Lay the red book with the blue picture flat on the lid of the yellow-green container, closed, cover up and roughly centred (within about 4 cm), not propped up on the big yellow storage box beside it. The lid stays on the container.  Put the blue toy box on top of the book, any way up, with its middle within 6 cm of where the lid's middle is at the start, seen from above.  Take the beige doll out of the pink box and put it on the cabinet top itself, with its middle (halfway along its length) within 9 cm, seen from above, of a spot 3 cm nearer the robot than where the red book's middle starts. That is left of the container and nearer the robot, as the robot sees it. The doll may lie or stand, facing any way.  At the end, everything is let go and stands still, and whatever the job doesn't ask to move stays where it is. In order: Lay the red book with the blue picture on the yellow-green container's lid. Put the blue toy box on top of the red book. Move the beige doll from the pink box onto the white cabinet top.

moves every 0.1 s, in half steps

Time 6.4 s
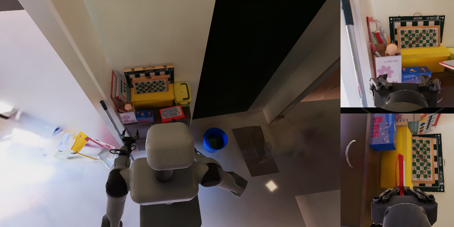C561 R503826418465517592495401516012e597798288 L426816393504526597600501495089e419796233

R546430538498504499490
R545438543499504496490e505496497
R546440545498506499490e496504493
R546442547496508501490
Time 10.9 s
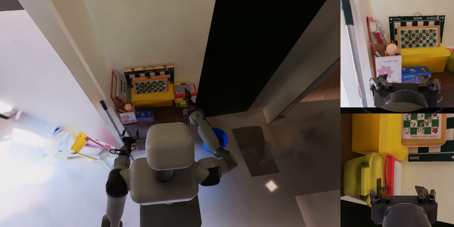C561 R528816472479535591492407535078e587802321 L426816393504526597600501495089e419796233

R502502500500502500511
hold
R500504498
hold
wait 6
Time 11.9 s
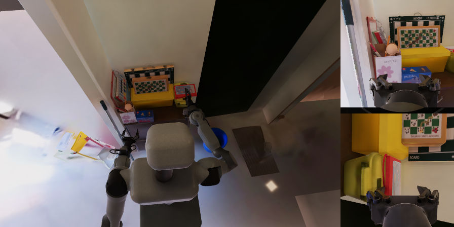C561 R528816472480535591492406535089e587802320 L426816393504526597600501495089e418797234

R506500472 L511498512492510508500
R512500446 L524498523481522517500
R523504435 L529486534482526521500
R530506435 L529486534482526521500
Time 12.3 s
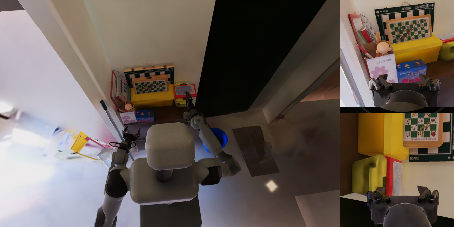C561 R530815463480535591493406534089e592801313 L430817397514540591597511480089e404797244

R549504455498490499500 L529490534482526521500e404504595
R562504475498478499500 L527490535482526521500e301426630
R585502494501480496500 L527498535480526521500
R590506499499482496500 L522510530477528526500e297324684
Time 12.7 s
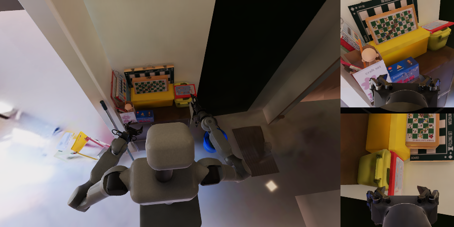C561 R538814458468534588489406532089e602794306 L437816403523552582591517463089e373786267

R586508500498482499500 L518510531479528526500e377338672
R589504503499482496500 L518508533479526524500
R589504503499482496500 L515508536479526524500
R590502505499482496500 L513510538477528526500e483358650
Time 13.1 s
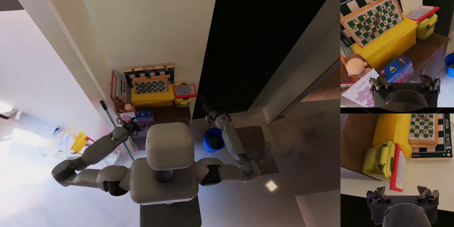C561 R553815457452535581483406530089e612784304 L443818409530568568579523443089e356756301

R588502506499482496500 L508512541476530528500e502336656
R588500508500482498500 L502514545474530531500e523330657
R588498508500482498500 L494514551473532535500e543330652
R588498508500484498500e523452538 L483512556476530537500e562344637
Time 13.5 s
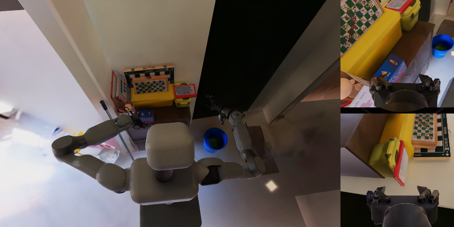C561 R567815456440534572478406527089e616777308 L449822414531582548560522423089e361733327

R558498509500492498500e521456526 L476512555479526532500e569382609
R531500509 L485516547481522525500
R504498501 L490522544481522523500
L493522541480522521500e589440579
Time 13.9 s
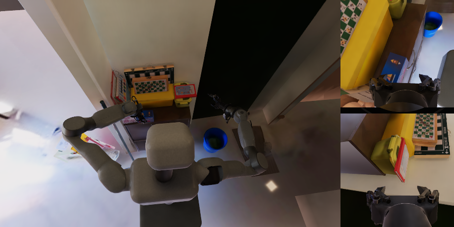C561 R572814457439535571477406527089e619772311 L449826421523593529540518410089e376716346

Re514474505 L487522542482522521500e598440575
Re516468506 L481520542481524523500
R506502499 L483512531489512515500
R504498501 L485510530493510512500
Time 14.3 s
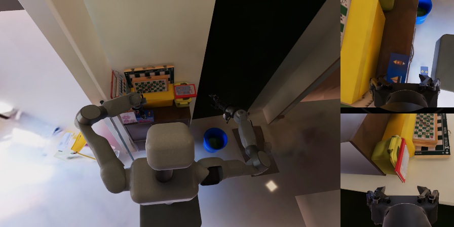C561 R572815457439535571477406527089e620768312 L447829427514598515525511404089e392709358

R502498501 L486518518487514513500e575480538
R502500501e507480504 L493518522489514515500e581482538
Re510478506 L486506520497506511500
R504502501 L487506515498506507500
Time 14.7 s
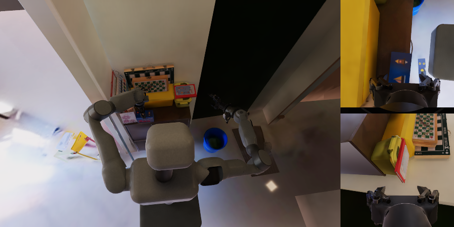C561 R572815457439535571477406527089e621766312 L446832430508599508517507402089e404707364

R504498501 L490512509493508506500
R504500501 L495512512492508508500
R504502501 L491512514492508508500e541512517
Re507482504 L493512514494510508500
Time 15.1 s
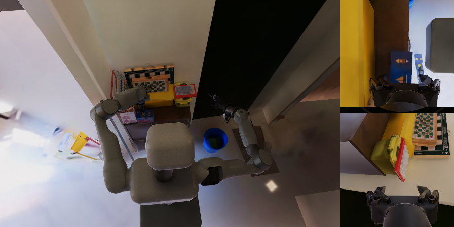C561 R572814457439535571477406527089e622765313 L446834432503600501510501400089e411709367

Re509478504 L488508511496506507500
R506502499 L495504505
R506500501 L497502503
hold
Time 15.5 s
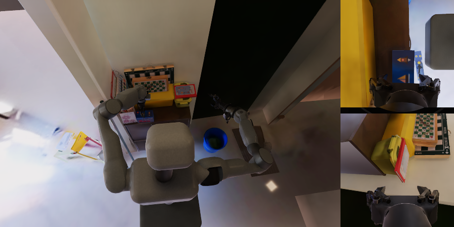C561 R572815457439535571477406527089e622763313 L445835433501600500508500400089e414710368

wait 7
L500518500
L500534500
L500538498
L500520502
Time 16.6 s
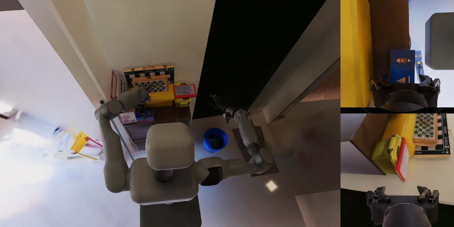C561 R572815457439535571477407527089e622763313 L445840432501600500508499400089e414714369

L501514504e490520500
L501516504e488524501
L503518497
L504514499500502498500
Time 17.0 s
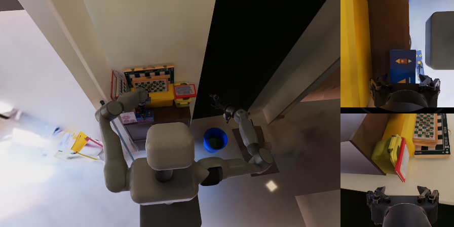C561 R572815457439535571477407527089e622763313 L444844432501600499507499400089e413718369

L503512503
L501512504
L502514501
L502508501502500500460
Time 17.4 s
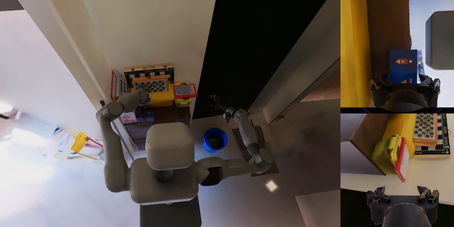C561 R572815457439535571477407527089e622763313 L444847433501600500507500400084e413720370

L502502501500500500460e491508498
L502498501500500500460e491508498
L504500501501498498460
L502500500500500500460
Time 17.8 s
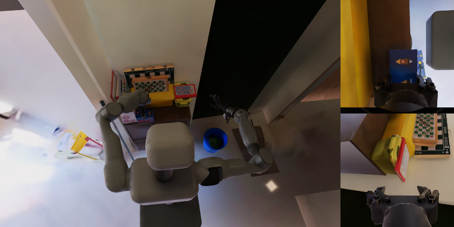C561 R572815457439535571477407527089e622763313 L444847433501600500507500400058e412721369

L502500500500500500460
L502500500500500500460
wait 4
L515466492504496491490
L527434485510492481490
